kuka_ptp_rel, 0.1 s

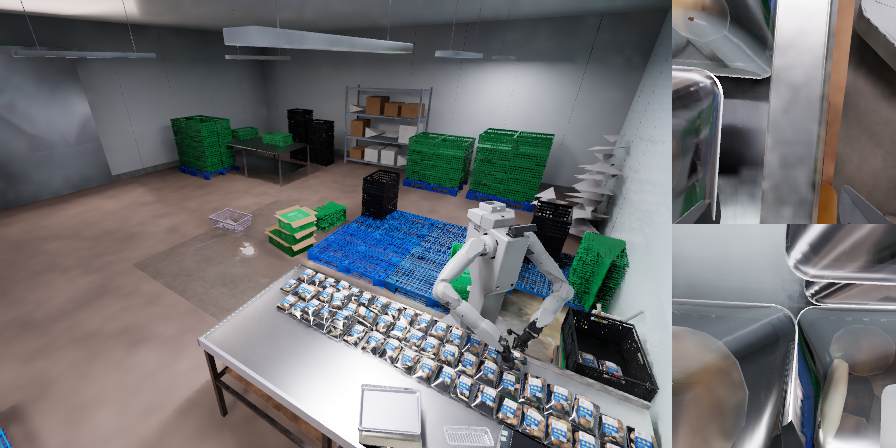R joints -57 -59 90 92 -64 -38 17, 554 -235 66, 17 42 -89, 72 -67 -18, 0. L joints 40 29 -77 -95 -21 13 62, 420 -85 39, -11 -39 -91, -71 67 -20, 53. Torso joints -222. Base. Camera 1565 -1603 1727, -86 23 -45, 25 97 0

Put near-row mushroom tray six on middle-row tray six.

R: PTP_REL {A1 -0.49, A2 -1.99, A3 -0.29, A4 2.64, A5 0.00, A6 -0.89, A7 -0.25}
L: PTP_REL {A1 0.58, A2 0.16, A3 0.31, A4 -3.10, A5 0.10, A6 2.79, A7 1.79}
L: GRIP(54.3)
